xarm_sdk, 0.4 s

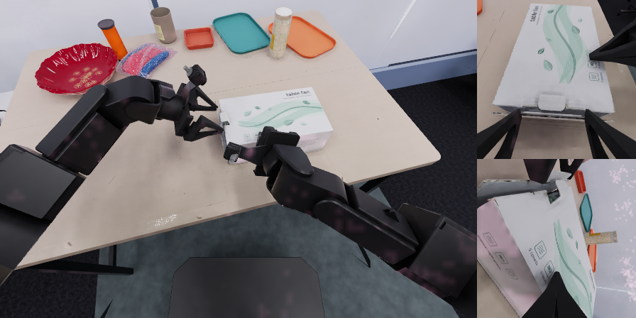R 506 -30 95, 89 21 -41, 46 -25 85, 0. L 549 81 102, 19 -80 -57, -97 -24 2, 70. Base. Camera 216 24 491, 50 1 -87, 0 -100 -1
right.set_servo_cartesian([506.5, -29.9, 94.5, 115.8, -18.2, 94.6])
right.set_gripper_position(0)
left.set_servo_cartesian([549.3, 81.4, 102.4, 178.4, -55.3, -75.0])
left.set_gripper_position(594)
base.move(0.0, 0.0, 0.0)

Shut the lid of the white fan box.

right.set_servo_cartesian([504.5, -29.9, 87.0, 117.3, -17.5, 94.4])
left.set_servo_cartesian([549.6, 70.0, 105.5, 179.7, -55.1, -76.7])
left.set_gripper_position(565)
